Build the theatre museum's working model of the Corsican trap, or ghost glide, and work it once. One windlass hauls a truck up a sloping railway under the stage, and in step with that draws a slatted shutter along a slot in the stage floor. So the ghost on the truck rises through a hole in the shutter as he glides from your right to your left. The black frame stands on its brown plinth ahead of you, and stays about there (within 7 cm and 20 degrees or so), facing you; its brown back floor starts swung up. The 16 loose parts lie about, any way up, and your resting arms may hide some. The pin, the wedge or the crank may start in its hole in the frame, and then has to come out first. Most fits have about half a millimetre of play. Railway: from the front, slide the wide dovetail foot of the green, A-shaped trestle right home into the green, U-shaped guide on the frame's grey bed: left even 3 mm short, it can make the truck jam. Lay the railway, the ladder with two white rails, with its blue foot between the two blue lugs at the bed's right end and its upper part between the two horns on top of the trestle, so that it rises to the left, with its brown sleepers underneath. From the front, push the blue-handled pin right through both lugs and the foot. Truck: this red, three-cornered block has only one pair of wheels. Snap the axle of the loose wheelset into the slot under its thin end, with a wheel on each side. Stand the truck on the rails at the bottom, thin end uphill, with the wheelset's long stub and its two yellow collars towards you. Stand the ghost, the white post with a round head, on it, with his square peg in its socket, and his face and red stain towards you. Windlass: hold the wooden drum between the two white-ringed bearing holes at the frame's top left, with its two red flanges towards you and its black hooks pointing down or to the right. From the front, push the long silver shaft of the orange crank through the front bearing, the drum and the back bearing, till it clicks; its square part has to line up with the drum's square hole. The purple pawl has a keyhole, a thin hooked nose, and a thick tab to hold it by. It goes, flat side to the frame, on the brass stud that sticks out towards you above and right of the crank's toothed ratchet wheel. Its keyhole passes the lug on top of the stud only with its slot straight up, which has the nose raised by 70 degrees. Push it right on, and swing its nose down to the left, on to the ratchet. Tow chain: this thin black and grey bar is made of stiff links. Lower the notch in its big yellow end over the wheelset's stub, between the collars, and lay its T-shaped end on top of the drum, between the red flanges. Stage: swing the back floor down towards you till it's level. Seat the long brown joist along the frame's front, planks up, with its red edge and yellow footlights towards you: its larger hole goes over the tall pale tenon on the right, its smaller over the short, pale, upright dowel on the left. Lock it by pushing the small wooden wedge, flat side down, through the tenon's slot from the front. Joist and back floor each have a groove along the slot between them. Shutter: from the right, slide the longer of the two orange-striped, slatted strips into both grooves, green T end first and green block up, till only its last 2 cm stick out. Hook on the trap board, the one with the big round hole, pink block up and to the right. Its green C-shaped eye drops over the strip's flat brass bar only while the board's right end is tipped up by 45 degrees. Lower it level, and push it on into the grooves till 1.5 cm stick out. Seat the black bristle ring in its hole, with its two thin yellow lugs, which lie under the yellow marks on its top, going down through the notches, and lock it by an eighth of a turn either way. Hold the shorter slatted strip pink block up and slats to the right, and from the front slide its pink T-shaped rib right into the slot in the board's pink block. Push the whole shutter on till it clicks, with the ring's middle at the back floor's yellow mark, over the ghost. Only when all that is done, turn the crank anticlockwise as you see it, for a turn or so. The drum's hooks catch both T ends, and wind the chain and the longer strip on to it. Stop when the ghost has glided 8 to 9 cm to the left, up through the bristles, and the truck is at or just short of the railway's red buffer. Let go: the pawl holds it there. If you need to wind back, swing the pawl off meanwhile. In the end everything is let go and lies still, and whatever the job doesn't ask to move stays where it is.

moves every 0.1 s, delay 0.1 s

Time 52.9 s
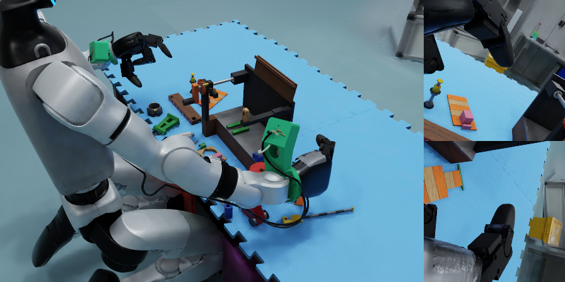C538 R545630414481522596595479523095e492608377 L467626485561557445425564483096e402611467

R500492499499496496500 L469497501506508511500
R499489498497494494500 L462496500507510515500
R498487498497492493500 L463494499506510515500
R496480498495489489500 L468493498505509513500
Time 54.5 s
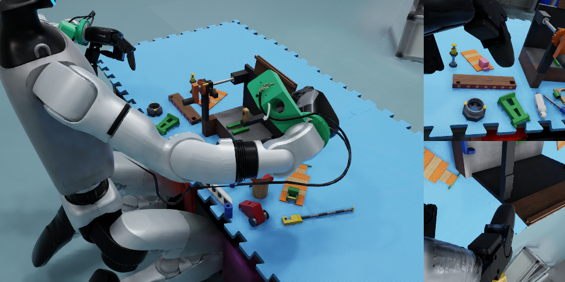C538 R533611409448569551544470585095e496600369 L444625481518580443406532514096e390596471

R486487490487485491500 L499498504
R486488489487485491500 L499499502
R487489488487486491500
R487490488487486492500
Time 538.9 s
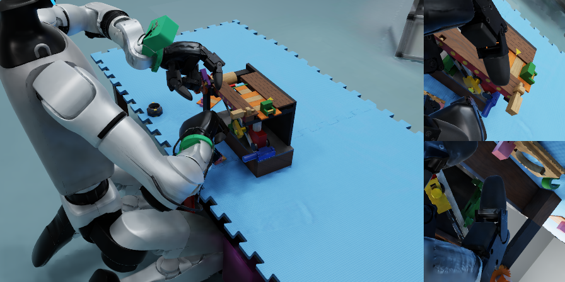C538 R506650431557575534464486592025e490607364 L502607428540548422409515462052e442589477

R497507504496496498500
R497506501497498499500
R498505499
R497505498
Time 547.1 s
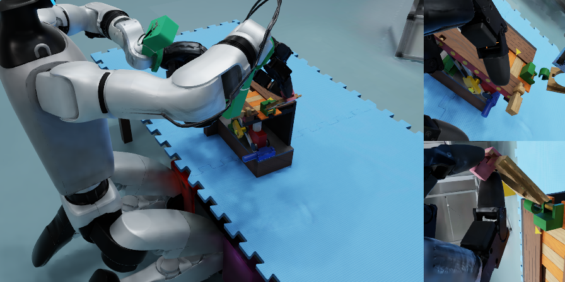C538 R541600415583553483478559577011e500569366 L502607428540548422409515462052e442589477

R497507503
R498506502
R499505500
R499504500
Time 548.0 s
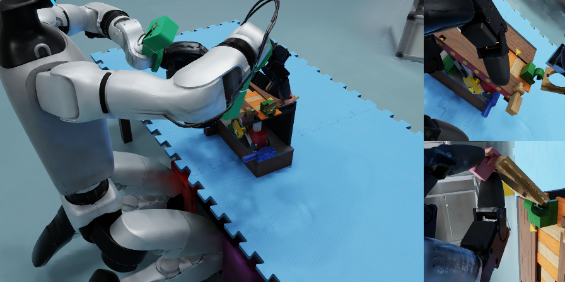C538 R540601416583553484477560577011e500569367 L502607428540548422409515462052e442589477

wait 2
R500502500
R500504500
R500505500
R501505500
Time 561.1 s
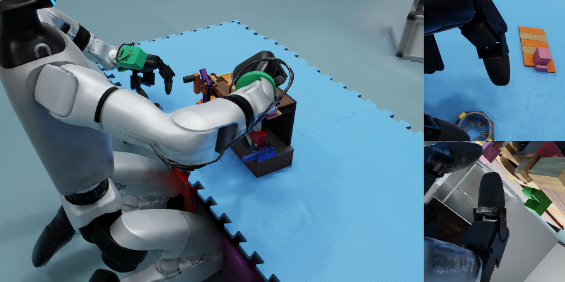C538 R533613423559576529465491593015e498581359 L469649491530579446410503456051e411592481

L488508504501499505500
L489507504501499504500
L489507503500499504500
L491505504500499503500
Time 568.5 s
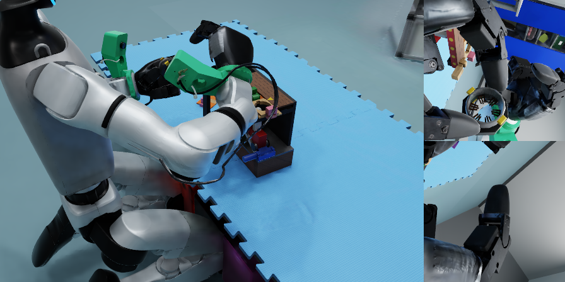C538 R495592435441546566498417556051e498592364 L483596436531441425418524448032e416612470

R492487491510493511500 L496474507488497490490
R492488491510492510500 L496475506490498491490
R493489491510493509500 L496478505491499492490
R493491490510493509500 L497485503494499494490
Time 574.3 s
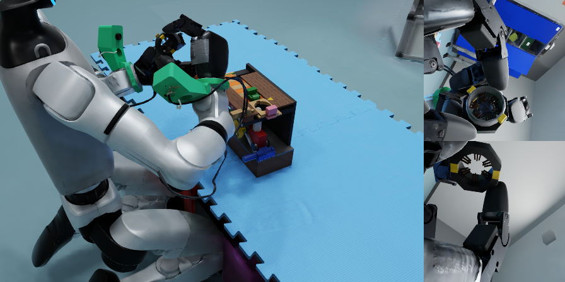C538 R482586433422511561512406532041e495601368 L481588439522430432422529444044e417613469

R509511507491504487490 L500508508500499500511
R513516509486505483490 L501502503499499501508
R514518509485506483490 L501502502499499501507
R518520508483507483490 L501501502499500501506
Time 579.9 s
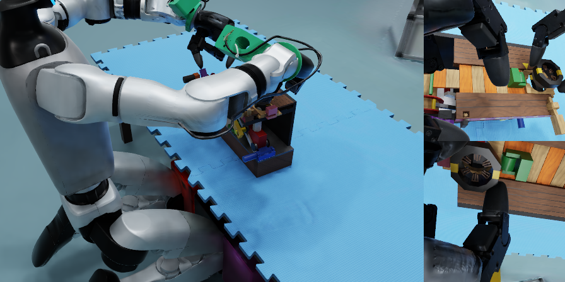C538 R529610431471595509530500595041e502580375 L508604451492564424402509518051e442581479

hold
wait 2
R501502499
R501503498501501499490
R501506498
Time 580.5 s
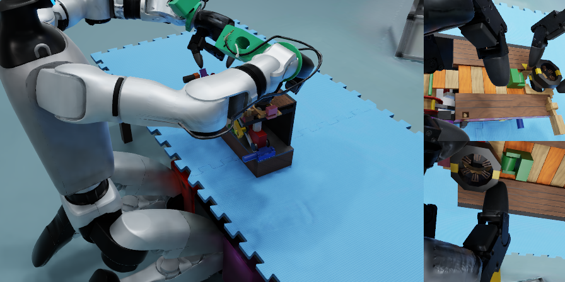C538 R530610431471595509530500595041e502580375 L508604451492564424402510519051e442581479

R501508498
R500507499
R500505499
R500504499
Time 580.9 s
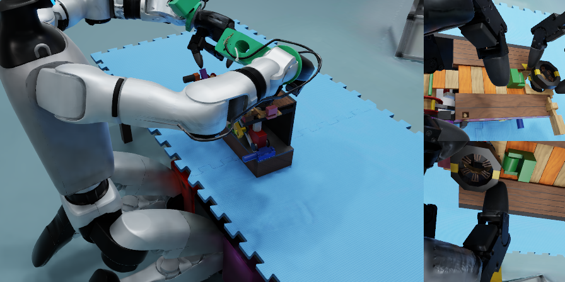C538 R530611431472596510531499595041e502580374 L508604451492564424402510519051e442581479

R500504499
R499504499
R499503499
R500503499
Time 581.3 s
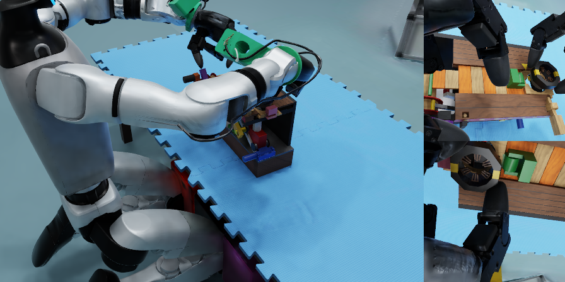C538 R530612431472595510531499595041e502580374 L508604451492564424402510519051e442581479

hold
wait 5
R500501500
R499502500
R500503500
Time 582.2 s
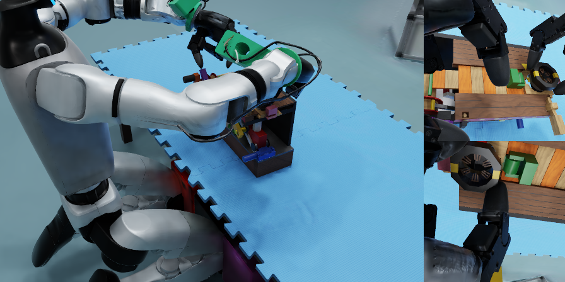C538 R530612431472595510531499595041e502581374 L508604451492564424402510519051e442581479

R499503501
R500503500
R500504500
R500503500
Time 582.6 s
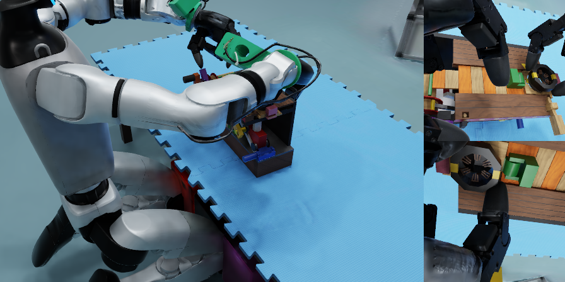C538 R530613431472595510531499595041e502581374 L508604451492564424402510519051e442581479

hold
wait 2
R500502500
R500504500
R500505500
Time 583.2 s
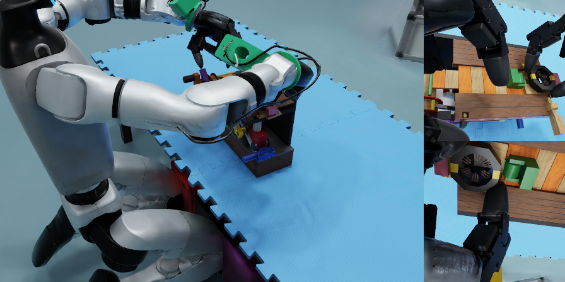C538 R530615431472595510531499595041e502582374 L508604451492564424402510519051e442581479

R500506500
R500504500
hold
hold
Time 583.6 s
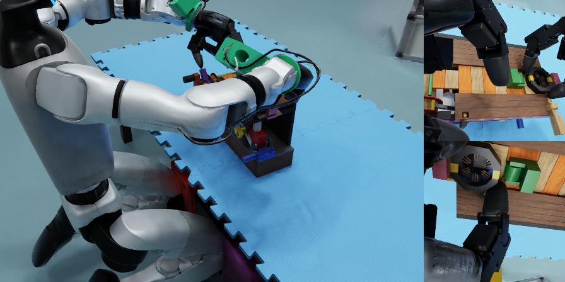C538 R530616431472595510531499595041e502582374 L508604451492564424402510519051e442581479

hold
R500501500500506500490
R500501500500512500490
R500501500500517500490
R501501500500520501490
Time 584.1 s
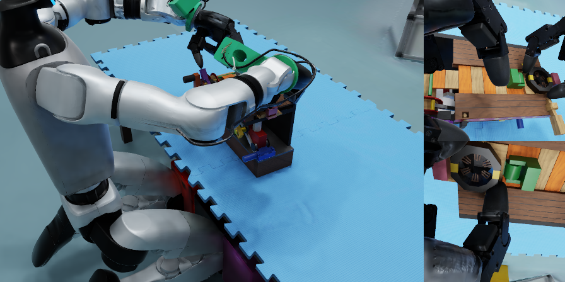C538 R530616431474596513540498592041e502582373 L508604451492564424402510519051e442581479

R501501500501521501490
R501501500501521501490
R501501500501521501490
R502501500500521501490
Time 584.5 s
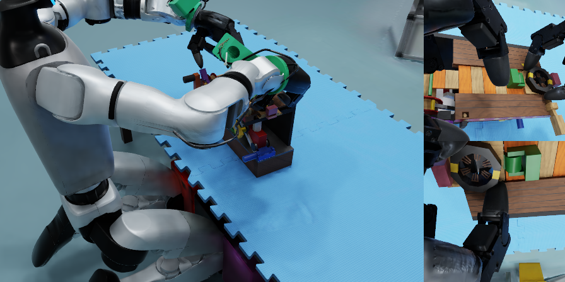C538 R530616431477595519560498580041e501582371 L508604451492564424402510519051e442581479

R502501499500521500490
R501502499500521500490
R502501499500521500490
R502501499500520500490
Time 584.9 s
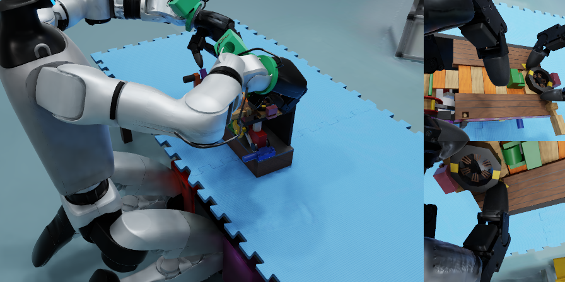C538 R530616432482595524578499563041e502583373 L508604451492564424402510519051e442581479

R502501499500520500490
R502501499500520500490
R501501499500514500490
R501501499500507499490
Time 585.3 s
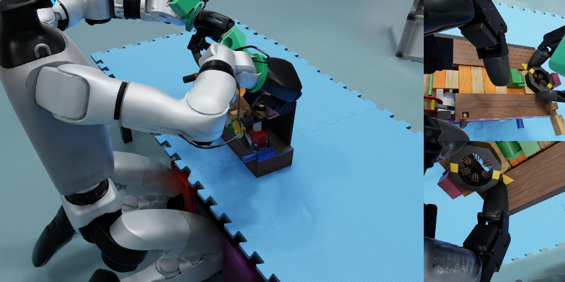C538 R530616433487595528589499545041e502585376 L508604451492564424402510519051e442581479

hold
hold
hold
hold
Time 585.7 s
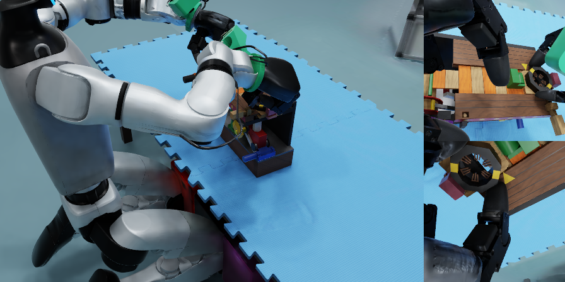C538 R530616433488595528590499544041e502586377 L508604451492564424402510519051e442581479

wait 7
R500501499500500500514
R500501499500500500513
R500501499500500500511
R500501499499500500506
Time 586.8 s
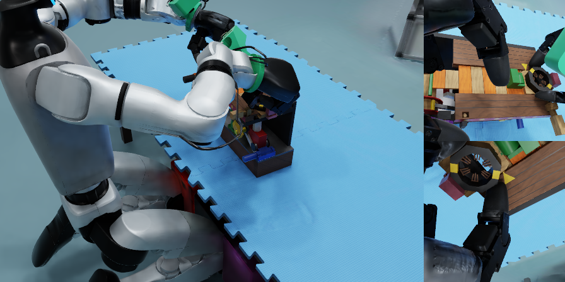C538 R530616433488595528590498543042e501586377 L508604451492564424402510519051e442581479

R500500499499500500505
R500501499499500500505
R500501499500500500505
R500500499500500500505
R500500500500500500505
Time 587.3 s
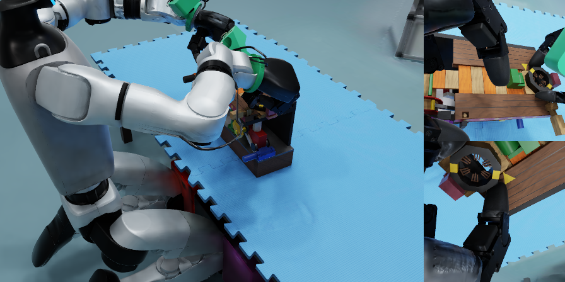C538 R530616433489595528590498544043e501586377 L508604451492564424402510519051e442581479

R500500499500500500505
R501496498500500500505 L508501513502492498483
R501492497500500500505 L516503525503485496483
R501492498500500500505 L514503523503487497488
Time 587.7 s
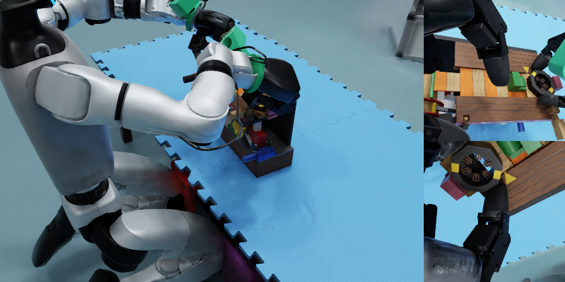C538 R530616431488595527590499543043e502585377 L510604454499565424401512512044e442581479

R501488500 L512506525503486497494
R501485501 L511509529503484497500
R501487501 L511515535503480498500
R500491502 L510519538503478499500
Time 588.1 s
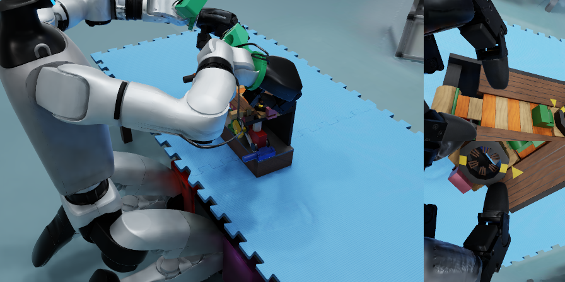C538 R530613430487596527590500543044e502584376 L514607463515568428401515494039e442582479

R500494504 L506516528502484500500
R500494504 L503518528502484501500
R500494504 L501521530503483502500
R500494503 L499526532503481503500
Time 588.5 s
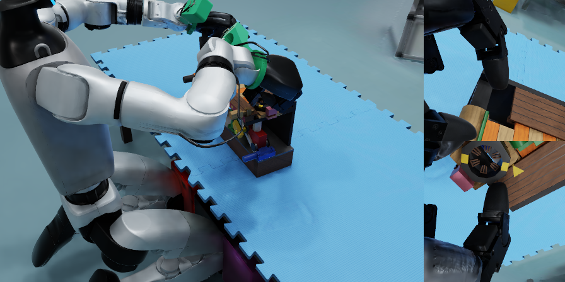C538 R530613430487596527590500543044e502584376 L516613474529569434405516474039e442585478

R500495503 L498527531503481503500
R500496503 L495530529503481504500
R501496502 L493532529503480505500
R500498501 L494524521502486505500
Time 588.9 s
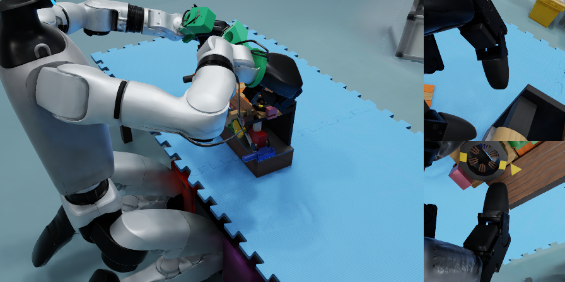C538 R530612431488595527590499543044e502583376 L515623484541573445412514454039e441588478

L492525519501487505500
L489529520501485506500
L488529519501486506500
L485529519502485507500
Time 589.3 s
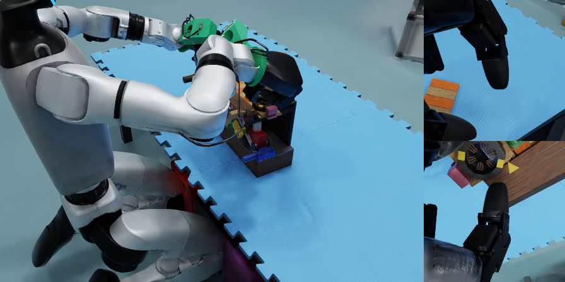C538 R530612431488595528590498544044e502583376 L513631490545576453421510440039e441591477

L483531519502484508500
Re500494499 L483531516502486508500
Re501494499 L482529514502487508500
L482526513502489508500
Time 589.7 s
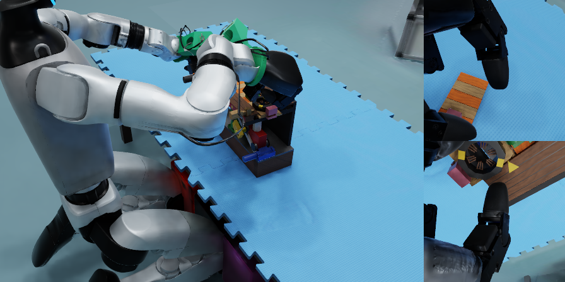C538 R530611431488595528590498544044e502583376 L508640496547580462431506428039e441595475

L483524511502490508500
L486519508501492506500
L486517506501493506500
L488514504501495505500
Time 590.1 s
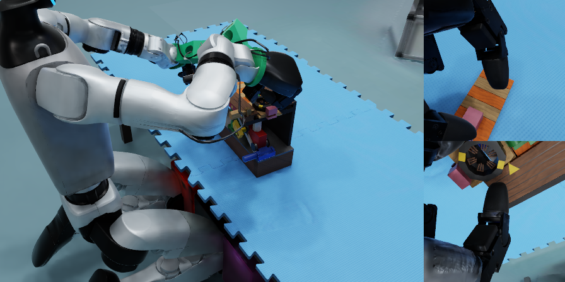C538 R530612431488595528590499544044e502582376 L504646498545583467438503422039e441597474

L490513503501496505500
L491511503501497504500
L491511503501497504500
L491510503501497504500
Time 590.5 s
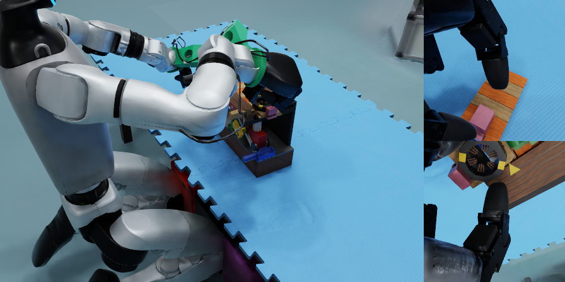C538 R530612431488595528590499544044e502582376 L501649500544584470442501419039e441598474

L491511502501497504500
L492509502501498504500
L493507501501499503500
L495505501501500503500
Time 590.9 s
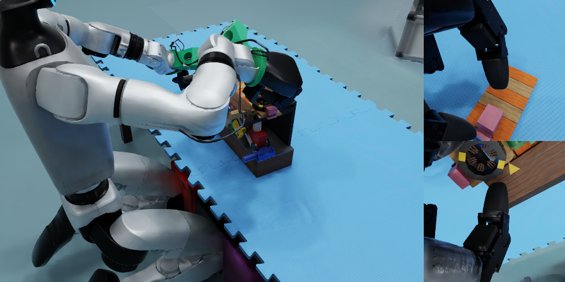C538 R530612431488595528590499544044e502582376 L500651500544585471444501417039e441599474

L496504500
L496504500
L496504500
L497503500
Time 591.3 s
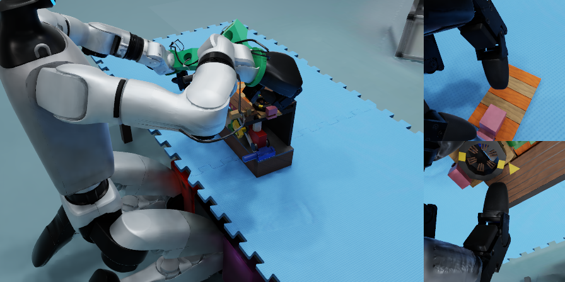C538 R530612431488595528590499544044e502582376 L499651500543586472445500417039e441599474

L498502500
L499502500
hold
hold
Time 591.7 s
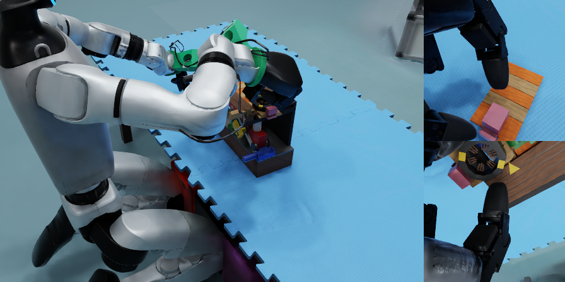C538 R530612431488595528590499544044e502582376 L499652500542587472444500417039e441599473

hold
hold
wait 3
L502504498
L504507497
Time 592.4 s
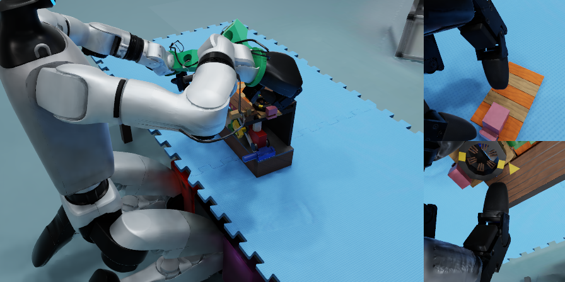C538 R530612431488595528590499544044e502582376 L499652500542586472444500417039e441599473

L504506498
L502506501
L502506501
L502505500
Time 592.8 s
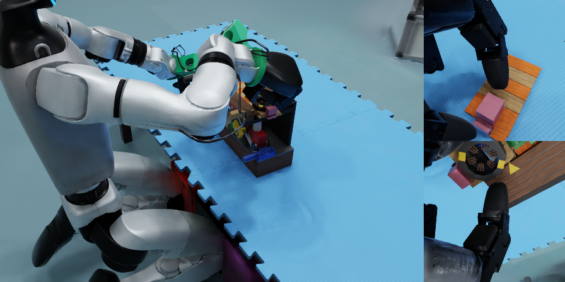C538 R530612431488595528590499544044e502582376 L501655498542586471445499417039e444601470

L502504501
L502504501
L502504501502501500489
L501502503502500500489
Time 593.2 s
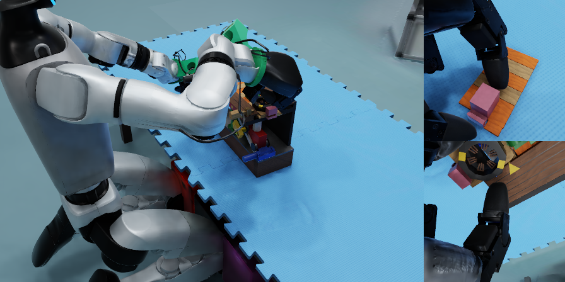C538 R530612431488595528590499544044e502582376 L501657498542586470445499417037e446602467

L501500503502500500491
L501500502
L501499502502501500472
L501499501502501501472
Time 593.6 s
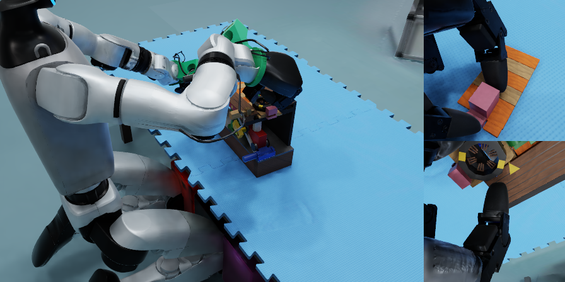C538 R530612431488595528590499544044e502582376 L501658498543586471445499416029e448603465

L501499501501501501476
L501499501501501501476
L500499502501501500476
L500499502
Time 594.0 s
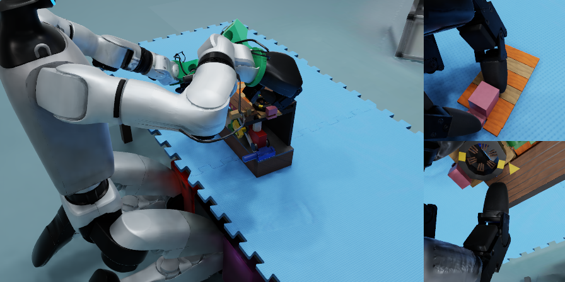C538 R530612431488595528590499544044e502582376 L502658499542586472445500416028e449603464

hold
hold
Le497500503
Le497499503
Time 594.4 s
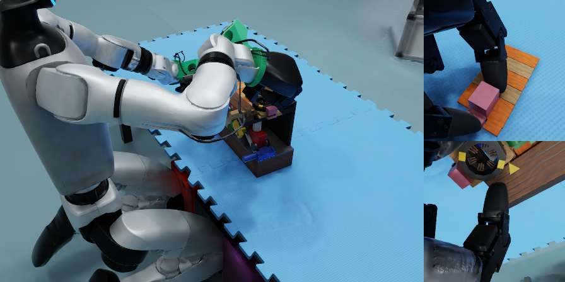C538 R530612431488595528590499544044e502582376 L502658498542586472444500417028e449603464

hold
L498501499500500501514e496501503
L498502499500500501512e496501503
L500500499500500500510
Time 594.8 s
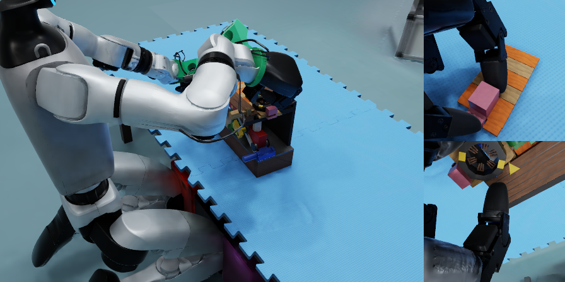C538 R530612431488595528590499544044e502582376 L502657499542586472444500417028e449603465

L502500499500500499506
L500498502500499500505
L499499502
hold
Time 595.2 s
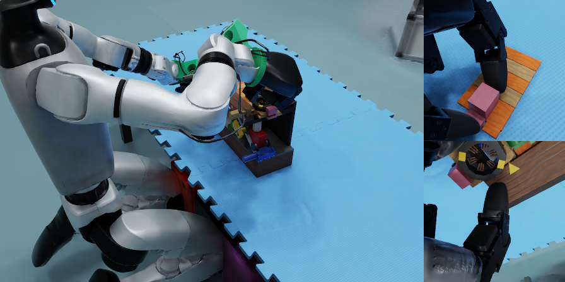C538 R530612431488595528590499544044e502582376 L501658499542586472445500417030e448603465

hold
hold
hold
L500498501500504500500
L499496502500507500500
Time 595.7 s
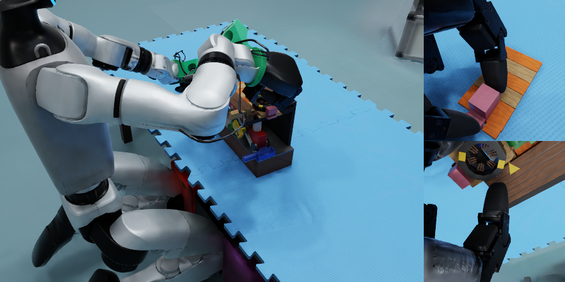C538 R530612431488595528590498544044e502582376 L501657499542586471444499417030e448603465

L499496502500506499494
L500497501500503499494
L500501498
L499502499
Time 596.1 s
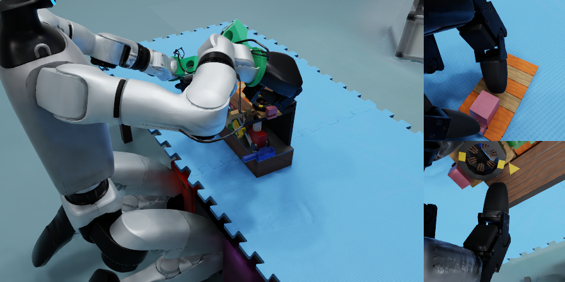C538 R530612431488595528590499544044e502582376 L502656499541586470440500420030e447602467

L499502499
L499502499
L499501499500500501472
L499501499500500501472
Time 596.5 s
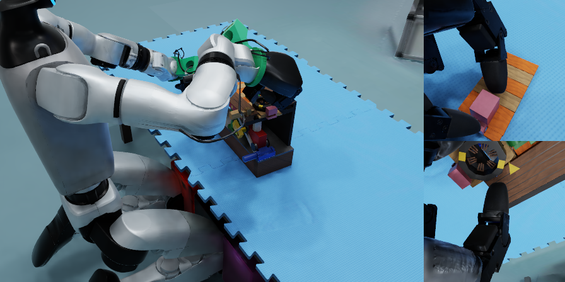C538 R530612431488595528590498544044e502582376 L501656499541586469440500420021e447602467

L500501500500500500483
L500500501500500500483
L499500501500500500483
hold
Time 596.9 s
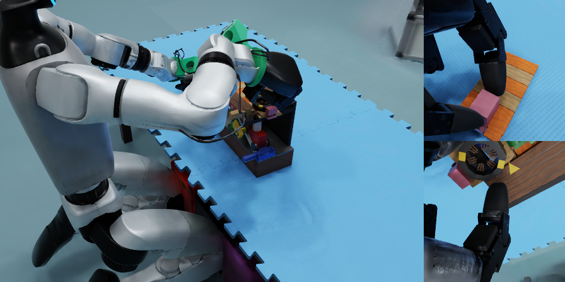C538 R530612431488595528590498544044e502582376 L501656499541586469440500420021e447602466

hold
hold
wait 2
R500499501501500501500 L500492500
R500498501503500503500 L499483500
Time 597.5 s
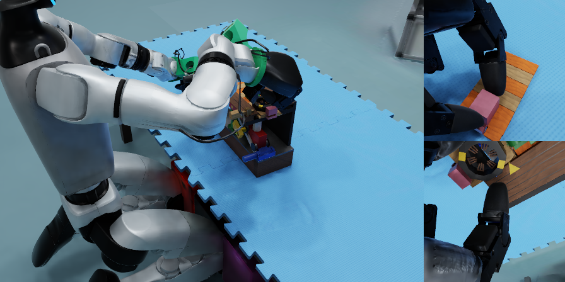C538 R530612431488595528590498544044e502582376 L501656499540586469440500420021e446602468

R499498501504500505500 L497482494497504499490
R498497501505500506500 L497486483493509497490
R498498500506500508518 L493490479492514496490
R498498500507499509518 L490491477491516496490
